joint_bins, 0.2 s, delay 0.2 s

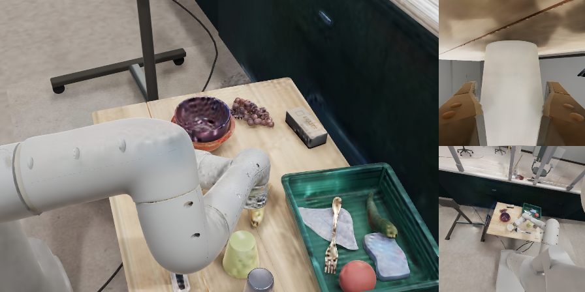R joints -14 78 58 71 13 78 -111, 387 99 59, -63 73 -26, -76 -65 0, 82. Camera 231 -831 971, 25 69 -68, 94 -34 0

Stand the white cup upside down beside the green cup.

124 118 131 132 134 130 136 138
